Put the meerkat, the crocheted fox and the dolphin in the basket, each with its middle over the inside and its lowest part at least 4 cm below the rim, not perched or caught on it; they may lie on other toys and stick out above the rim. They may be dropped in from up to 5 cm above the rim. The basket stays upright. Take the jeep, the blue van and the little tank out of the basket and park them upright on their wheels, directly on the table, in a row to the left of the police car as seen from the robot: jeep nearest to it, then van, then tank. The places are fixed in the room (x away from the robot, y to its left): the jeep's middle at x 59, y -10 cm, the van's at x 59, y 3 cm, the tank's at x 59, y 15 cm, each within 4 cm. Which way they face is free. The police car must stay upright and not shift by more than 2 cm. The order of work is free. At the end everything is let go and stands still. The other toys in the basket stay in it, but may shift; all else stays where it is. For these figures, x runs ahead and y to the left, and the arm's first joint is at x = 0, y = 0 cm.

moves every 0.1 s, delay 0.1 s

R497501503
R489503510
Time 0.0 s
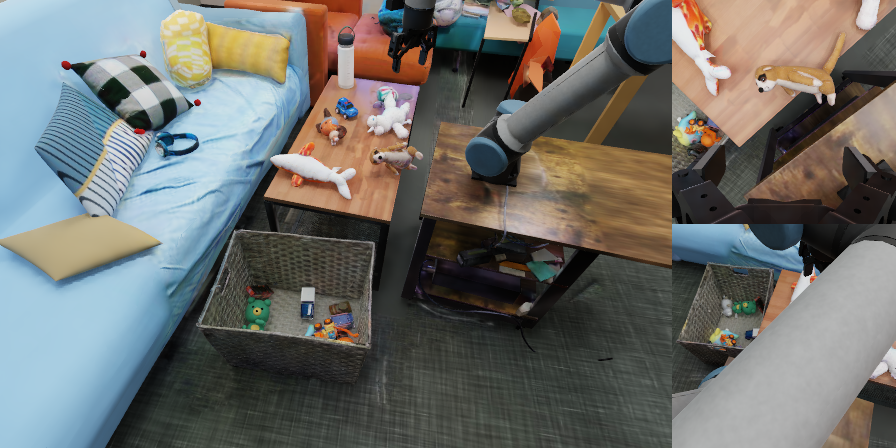C549 R548618499499600500585501553085

R478508522
R463514537500502500500
R449523552
R436534567500503499500
R426547579500504499500
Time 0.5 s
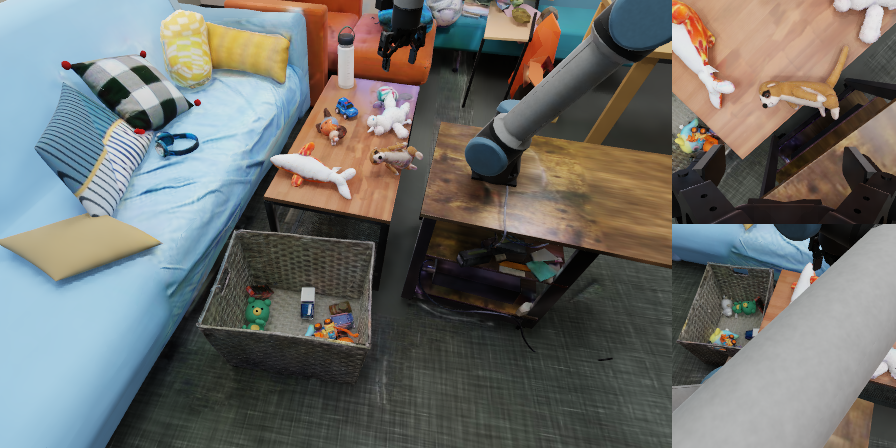C549 R538621509499600500586501552085

R419561588500504499500
R437552570500503499500
R436564574500504500500
R436576576500504500500
R450564561500503500500
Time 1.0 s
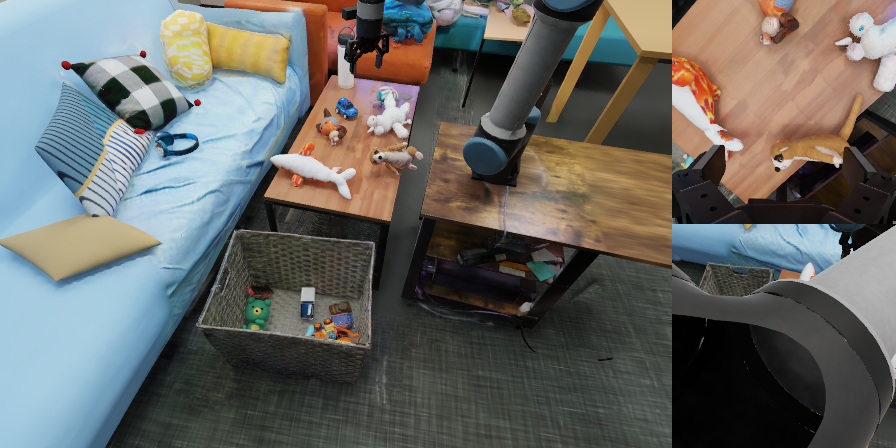C549 R517637531499600500587501549085

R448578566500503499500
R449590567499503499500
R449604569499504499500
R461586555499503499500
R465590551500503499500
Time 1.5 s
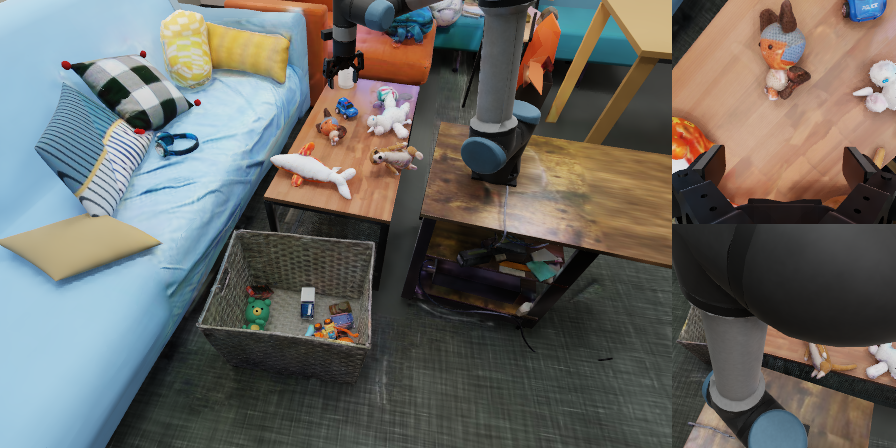C549 R500662551500600500589500546085

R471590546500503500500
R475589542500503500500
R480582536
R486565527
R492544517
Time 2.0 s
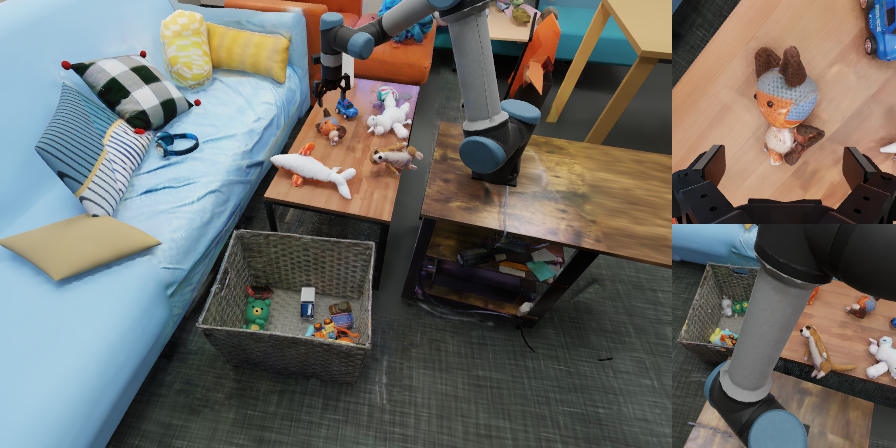C549 R492687564499600500590500544085

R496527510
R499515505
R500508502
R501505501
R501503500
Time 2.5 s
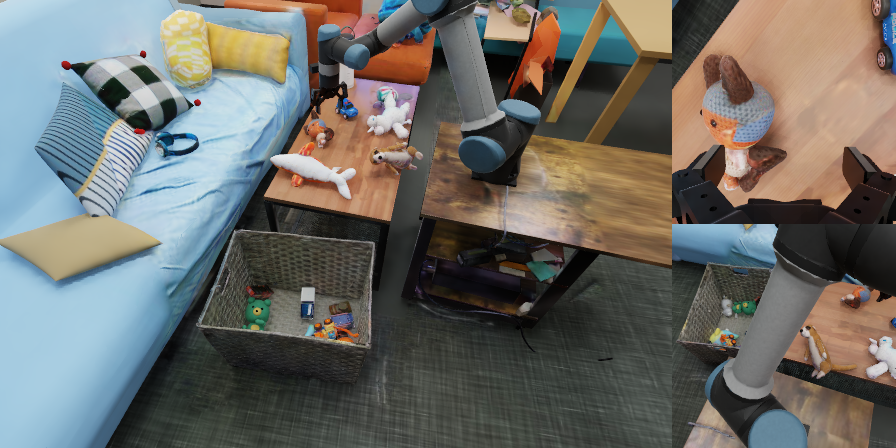C549 R491693566499600500590500543085

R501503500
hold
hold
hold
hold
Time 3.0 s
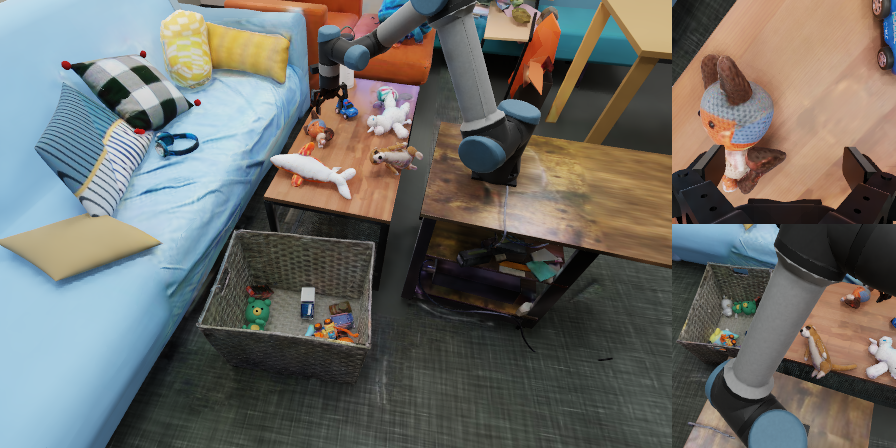C549 R491694566500600500590500543085

hold
R495501498
R491503497
R486505496
R483507495
R481508494
R480508494
R479509494
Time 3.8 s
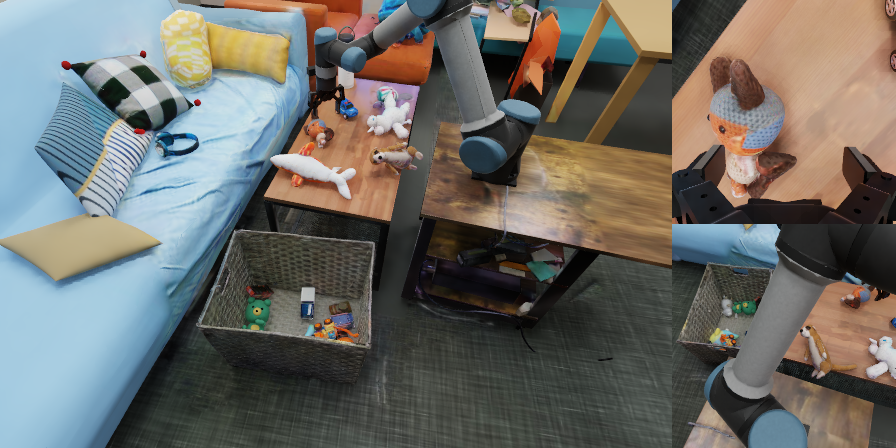C549 R487696565500600500590500543085

R480510494
R481512494
R482514494
R484516495
R486517496
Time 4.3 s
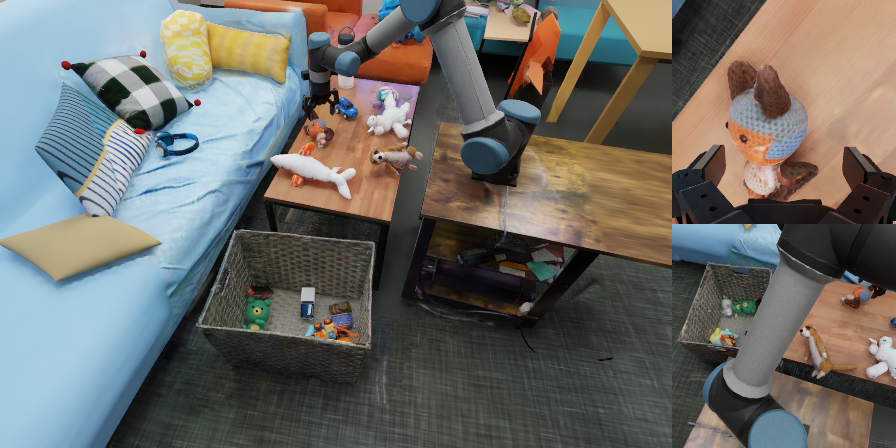C549 R482699564500600500590500543085

R489518497
R491519497
R493520498
R495521498
R496521499
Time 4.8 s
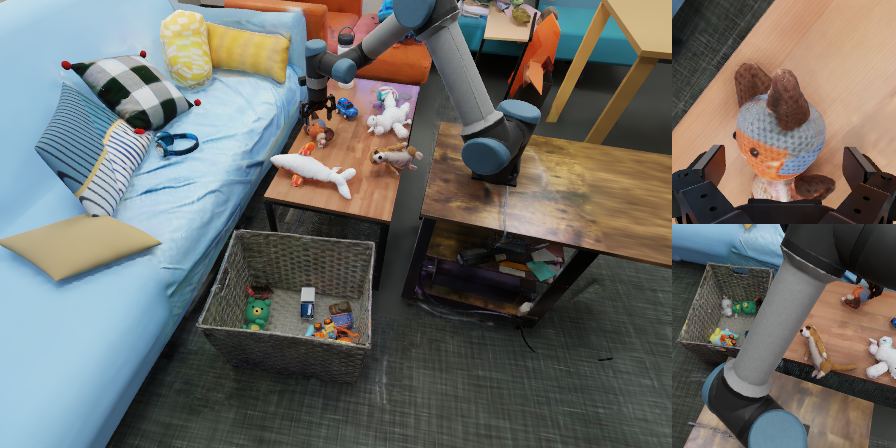C549 R479705563500600500590500543085

R497521499
R497521499
R498521499
R498519499
R498516499
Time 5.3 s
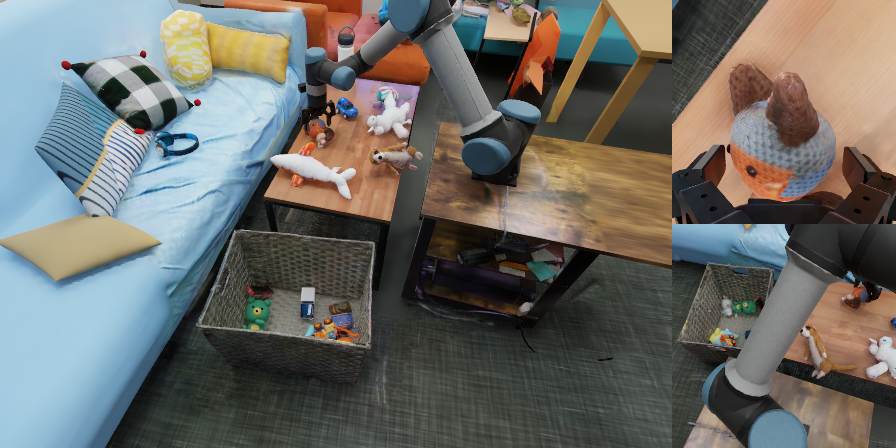C549 R479712563500600500590500543085

R498511499500499500460
R498507499500499500460
R498503499500499500460
R498501499
R498500499500499500460
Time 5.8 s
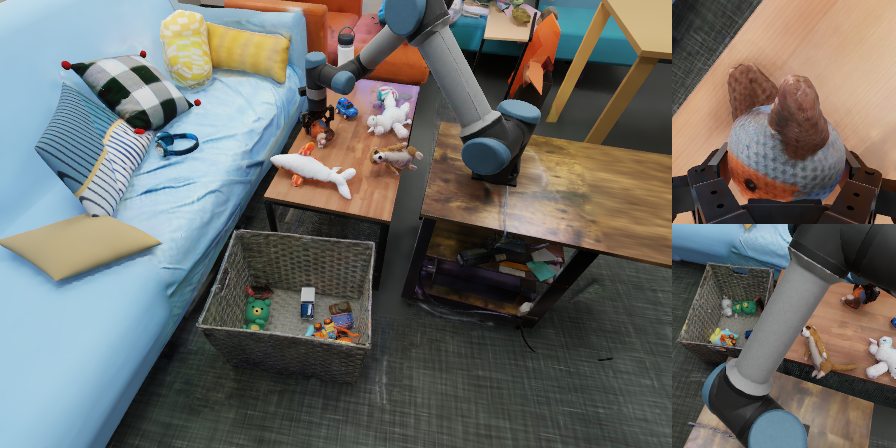C549 R479714563500600500590500543067

R499500498500500500460
R499500499500500500460
R500500499500500500460
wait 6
R500486500
R500473499
R500455488
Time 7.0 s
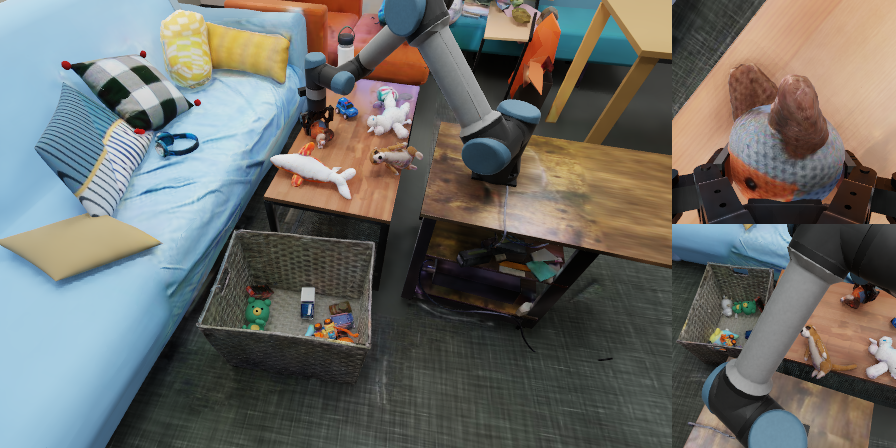C549 R478714563500600500590500544065

R500440477
R499436459
R499437443
R499441432
R500456445
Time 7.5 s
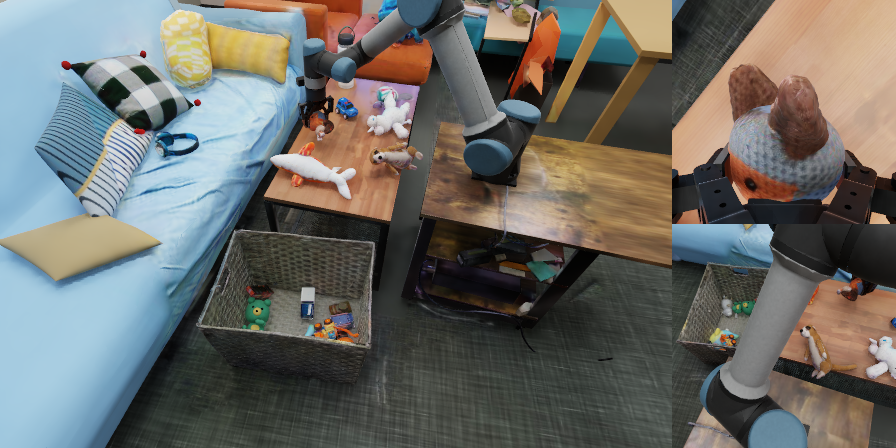C549 R478699554500600500590500544065

R500457441
R500457438
R499454432
R499451426
R500461442
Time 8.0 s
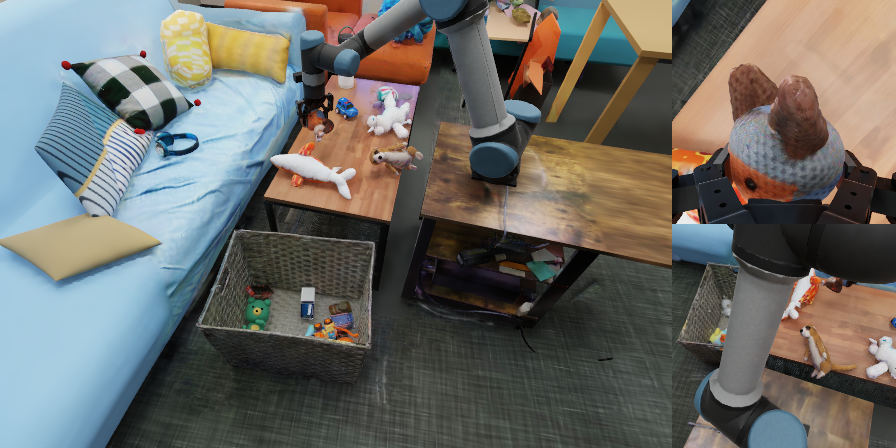C549 R478685533500600500590500544065

R500460440
R500458438
R500455431
R500451425
R500461441
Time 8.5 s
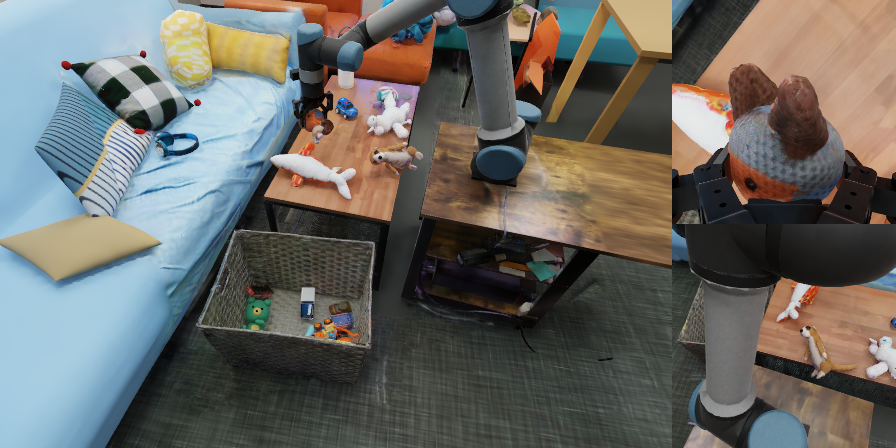C549 R478673514500600500590500544065

R500460440
R500459438
R500454432
R499450426
R499460442
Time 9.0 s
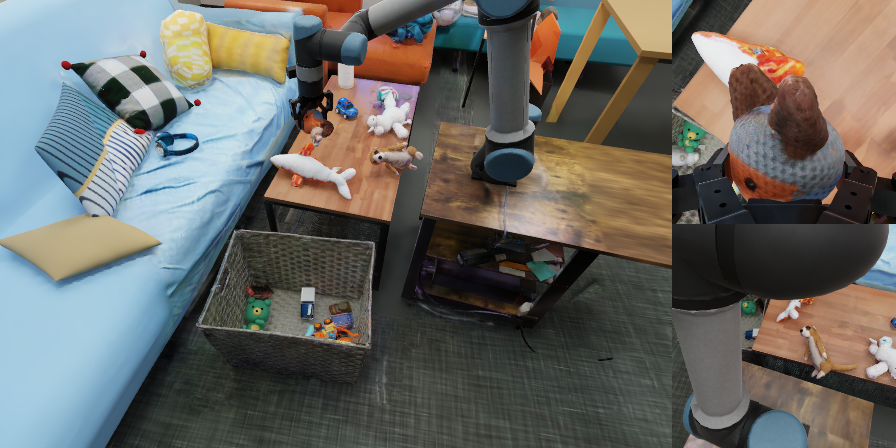C549 R478662497500600500590500544065

R499458440
R499457438
R499453432
R499449426
R499459442
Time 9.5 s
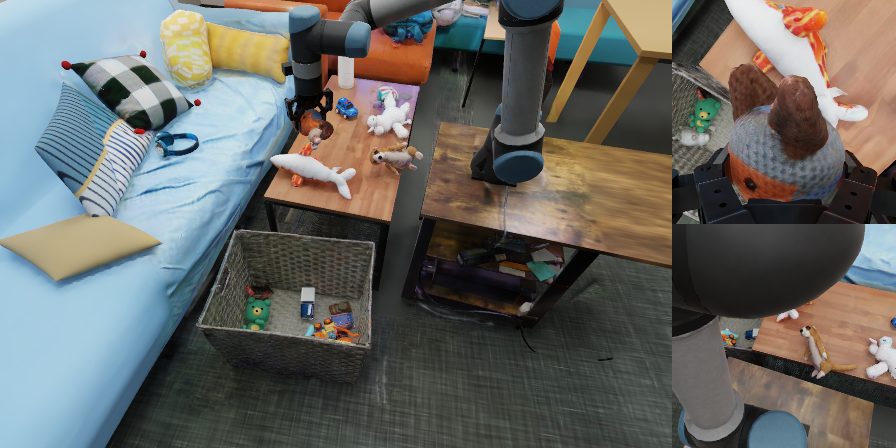C549 R478649475500600500590500544065

R499458440
R499458440
R499455436
R499459441
R499463448
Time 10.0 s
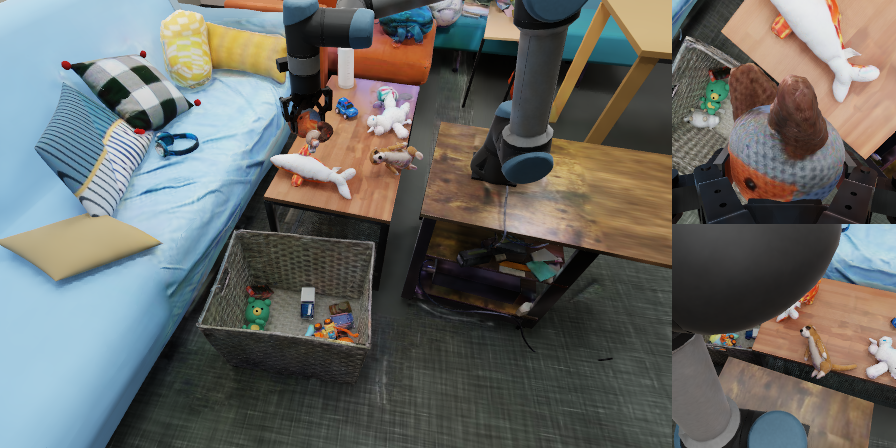C549 R478639458500600500590500544065

R500473464
R500481478
R500488488
R500492494
R500494498
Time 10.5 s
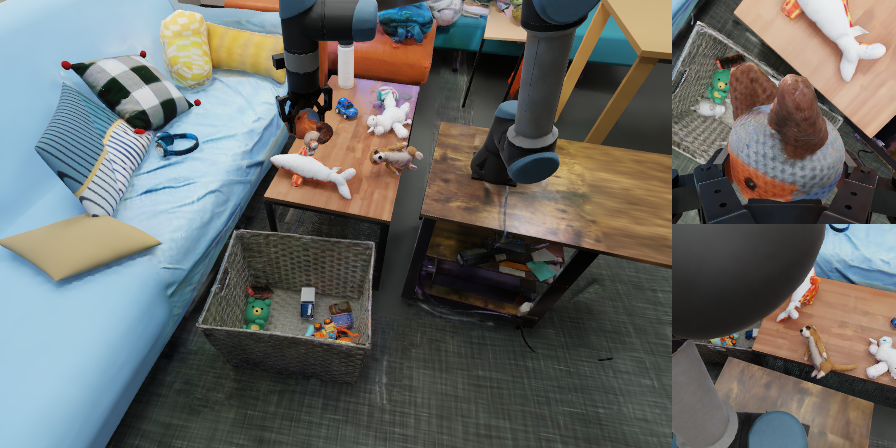C549 R478632448500600500590500544065

R500495499
R500497500
hold
hold
hold
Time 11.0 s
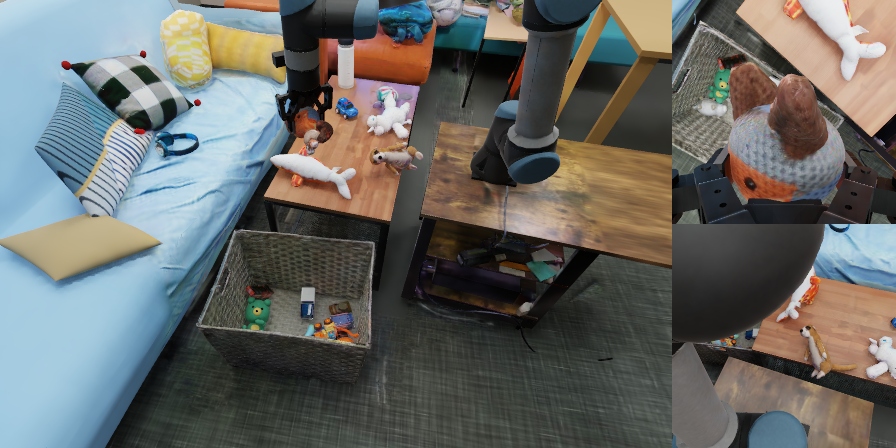C549 R478630447500600500590500544065

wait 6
R497503500
R489509498
R477519495
R461532490
R446547484
R433564477
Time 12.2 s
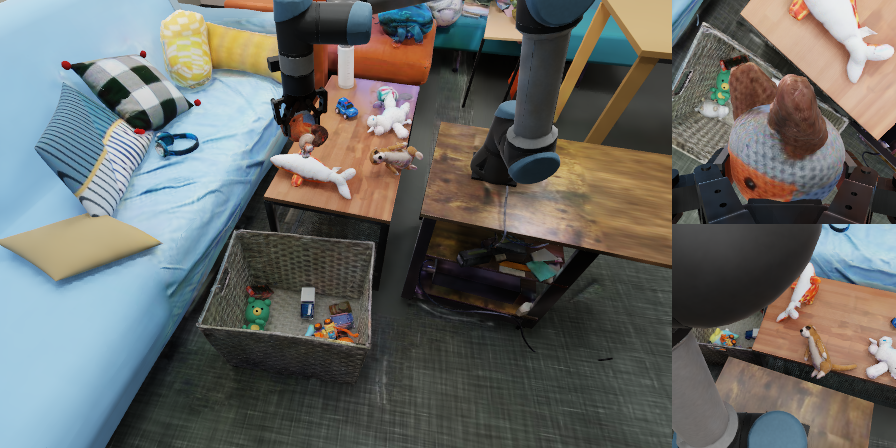C549 R472636446500600500590500544064

R423583471
R416602464
R434584470
R433599466
R435615461
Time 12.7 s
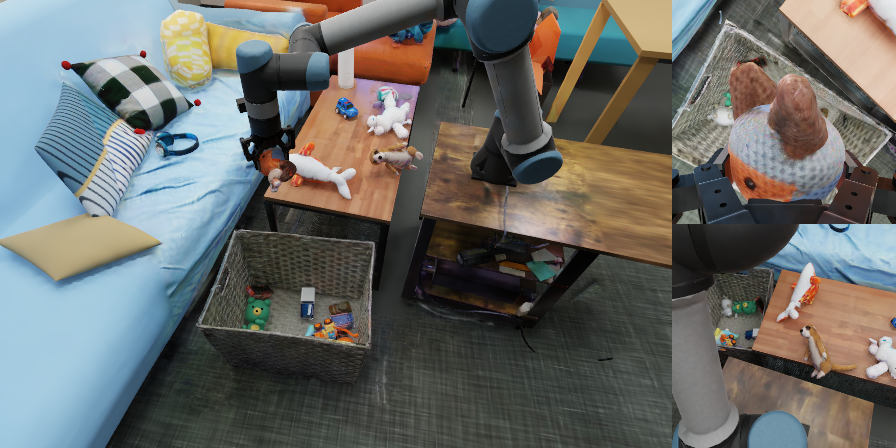C549 R452658439500600500590500544064

R449595467
R448616461
R452635456
R463612464
R467633458
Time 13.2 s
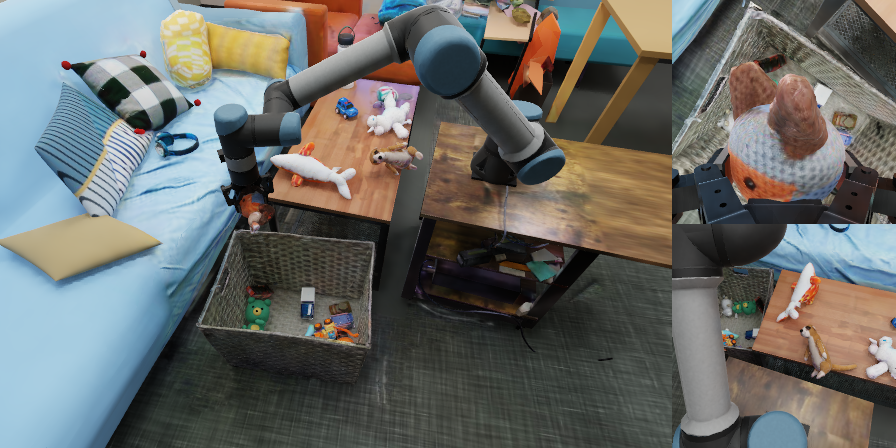C549 R436690428500600500590500544064

R479600468
R483622463
R490642458
R494618466
R502636462
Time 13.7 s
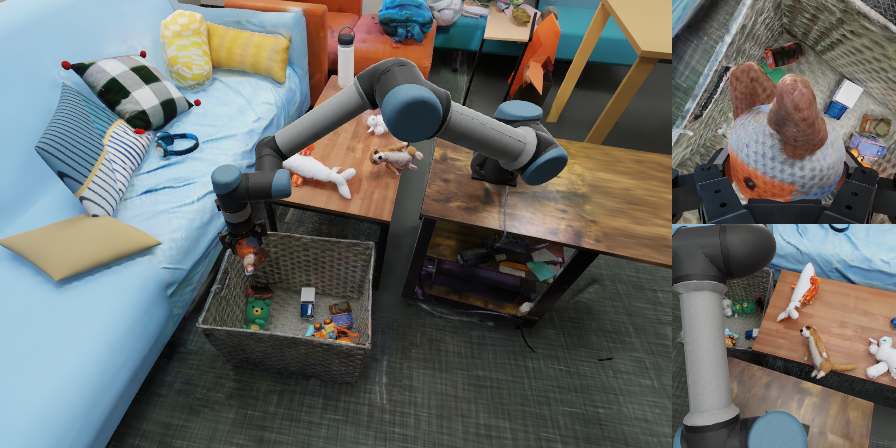C549 R429726417500600500590500544064

R505601472
R512617469
R521630468
R519607474
R527615473
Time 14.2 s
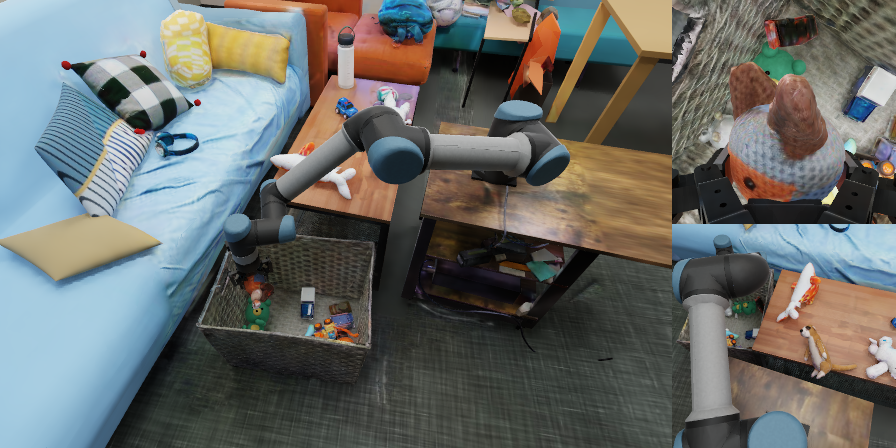C549 R431765407500600500590500544064

R533615474
R538616475
R540609478
R538593482
R530570487
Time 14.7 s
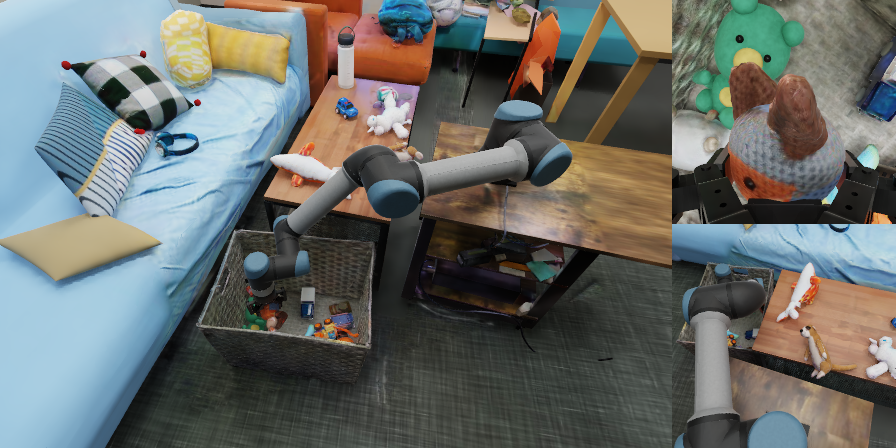C549 R441797401500600500590500544064

R521546491
R513527494
R508515496
R505508498
R503504498
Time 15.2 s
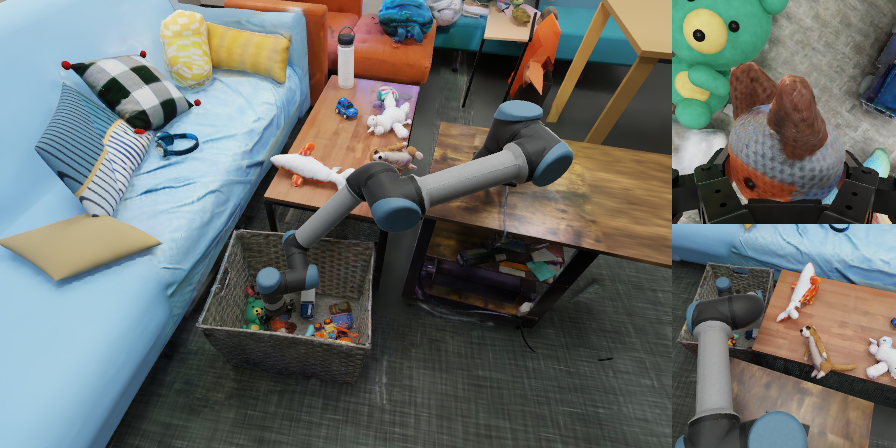C549 R446808399500600500590500544064

hold
hold
R499498500
R499498501
R499498501
R499498501
R499498501
R498498501
R498498501
R498498500
R498498500
R498499500
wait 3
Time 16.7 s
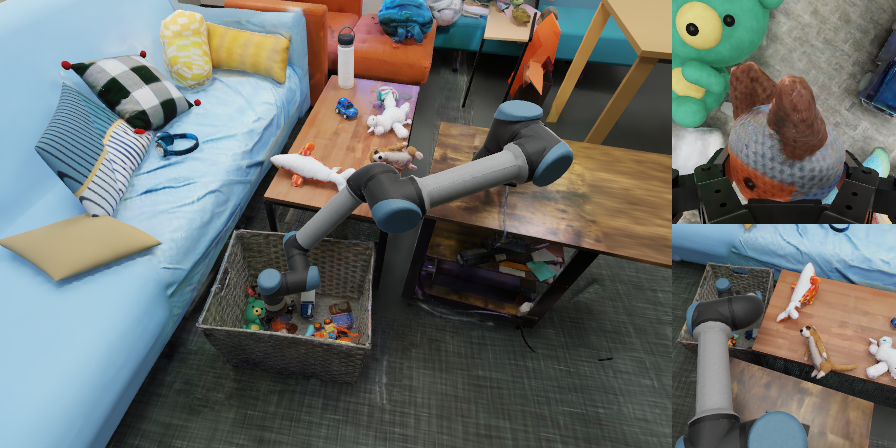C549 R446809398500600500590500544064

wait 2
R502501500
R502501500
R502501500
R502501500500500499521
R501501500500500500521
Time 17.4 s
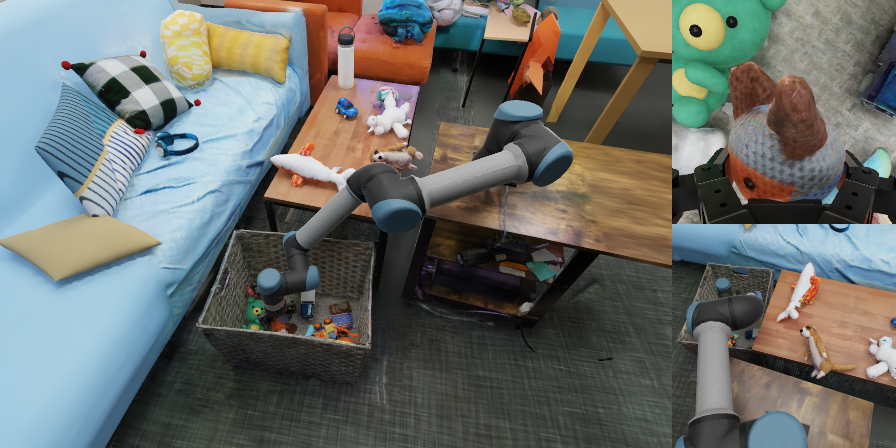C549 R446809398500600500590500544064

R501501500500500500521
R500500500500500500521
R500500500500500500515
hold
hold
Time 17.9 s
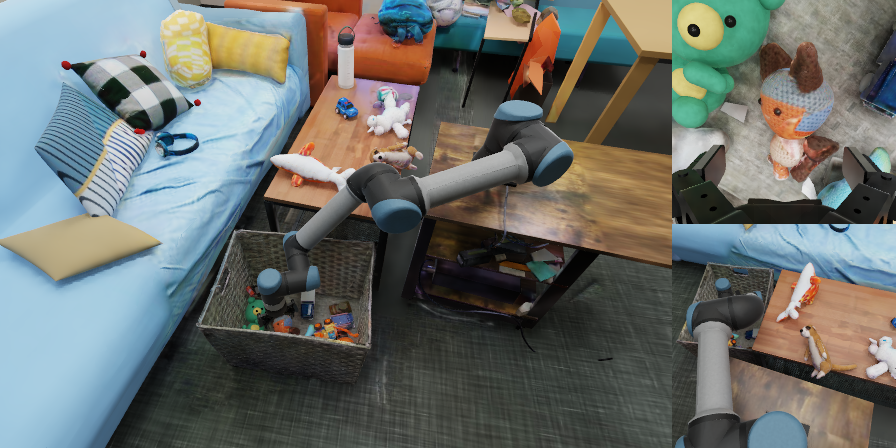C549 R446809398500600500590500544085

hold
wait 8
R503502504502502500500
R512507515509507499500
R524512530518513498500
R537515548529520499500
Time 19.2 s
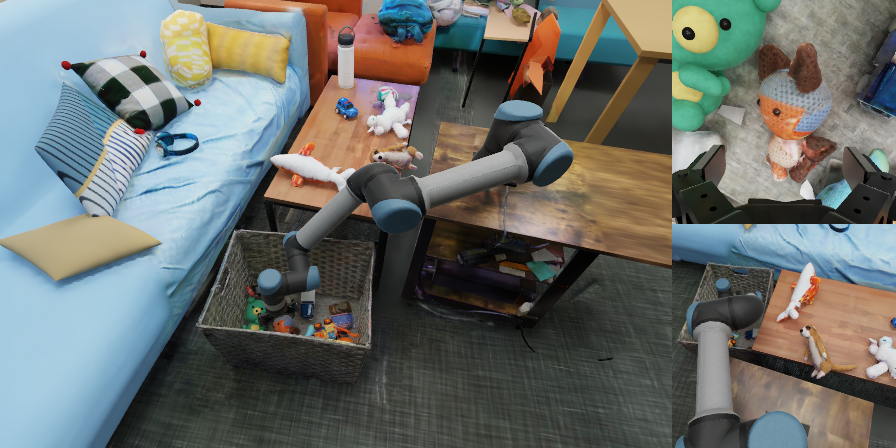C549 R447809400500600502591499542085

R547514562538526502500
R553507572545528506500
R554498575548528510500
R549489571547525513500
R541483560541519515500
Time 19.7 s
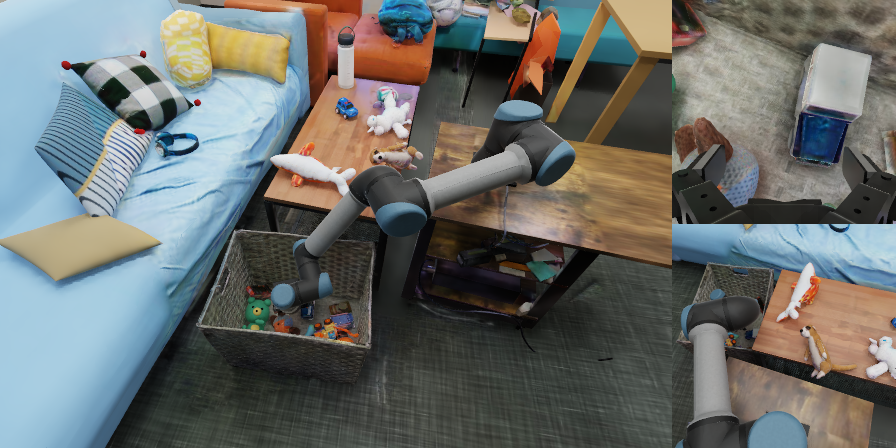C549 R462813421503590544599491511085

R530482545532513513500
R519486528521508510500
R511490516513504506500
R505494507507502503500
R502496503503501502500
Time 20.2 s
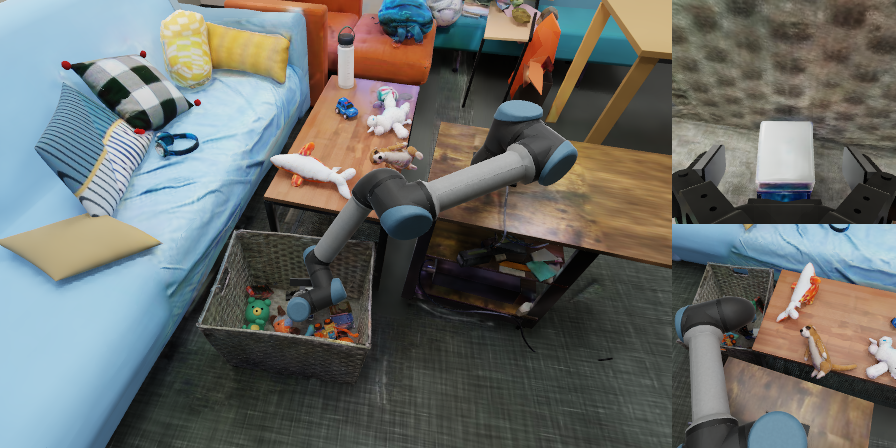C549 R469809432500575566600501499085

R501498500
hold
hold
hold
hold
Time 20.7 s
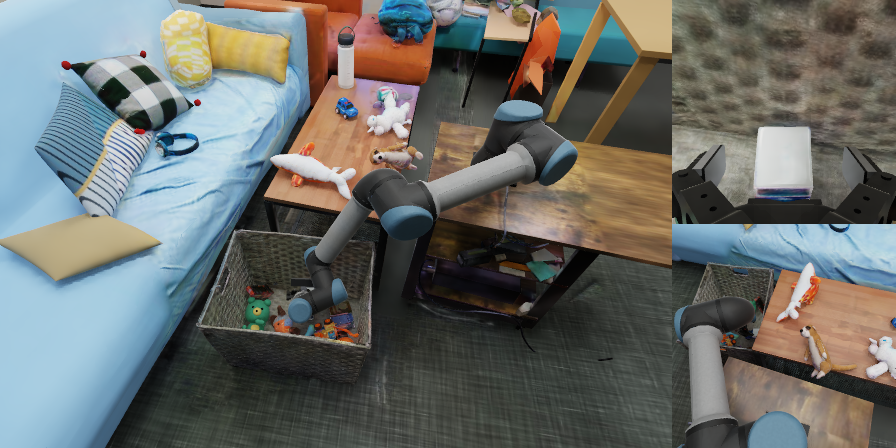C549 R469809432500574567600502498085

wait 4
R500505501500500499481
R499511501500500499481
R499516501500500499481
R500521502
R501523502500500499495
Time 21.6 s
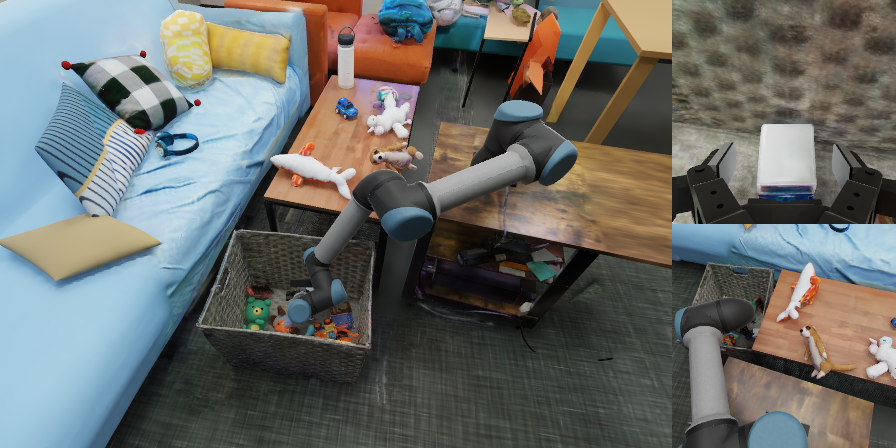C549 R468810432500574567600502499068

R502524503
R502525503
R503525503
R503525503
R503525503
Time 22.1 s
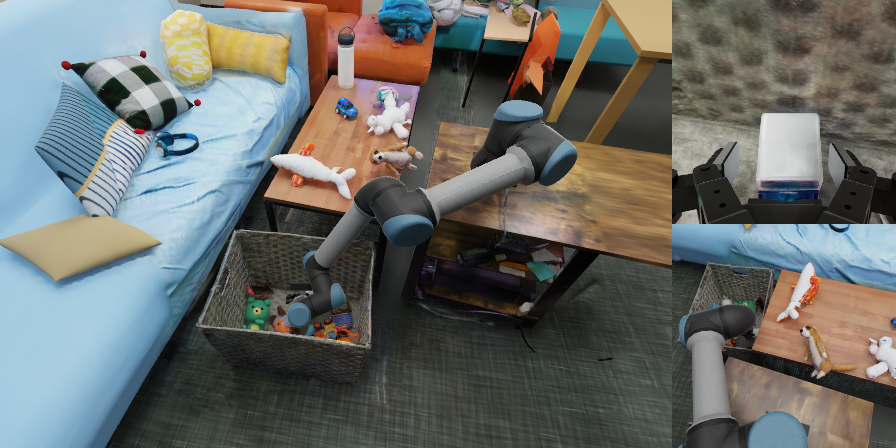C549 R468816431500575567600502499065

R503522503
R503518503
R503514503500500499460
R503510503500500499460
R504507503500500499460
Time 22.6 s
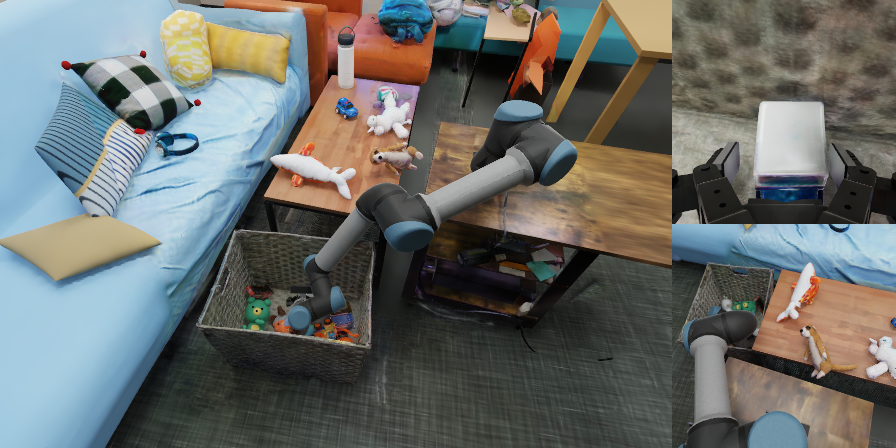C549 R468821431500575567600501499065

R504506503
R504505503500500500460
R504505503500500500460
R504505503500500500460
R504505503
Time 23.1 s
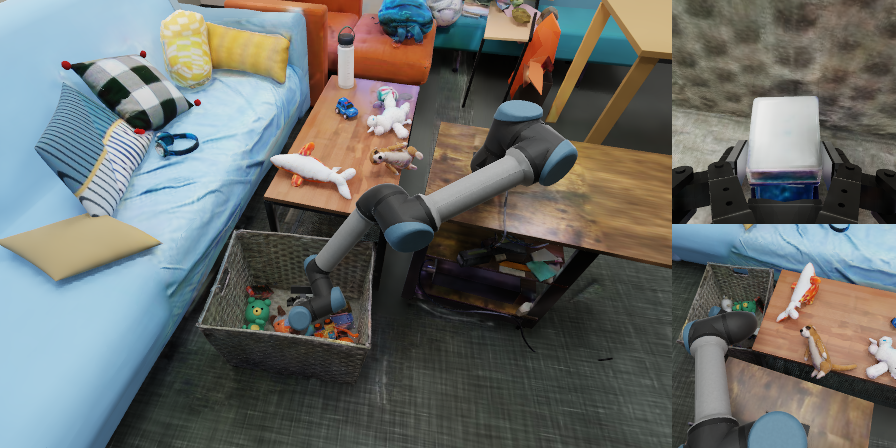C549 R468821432499574567600502499052

R504505502
R503505502
R503504502
R503504502
R504504502
R507492496
R511479490
R512457487500499499490
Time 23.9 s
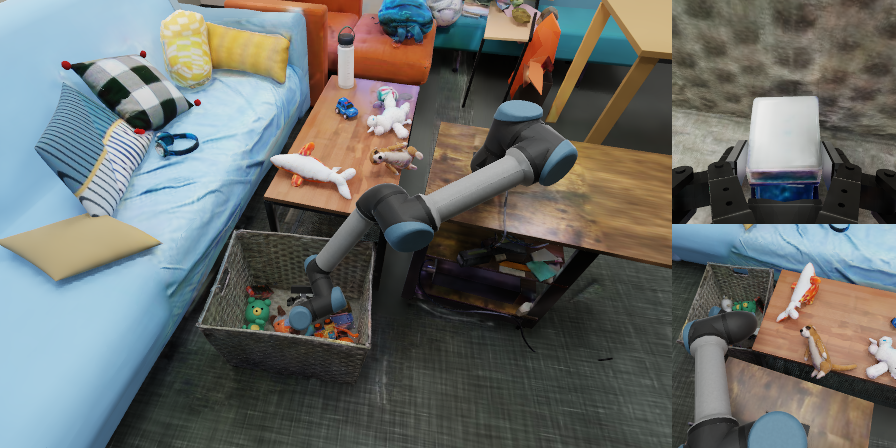C549 R468820431499575567600502499052

R512437485
R509422488500496500490
R506412492500495500490
R504430495500496500490
R503427498500495500490
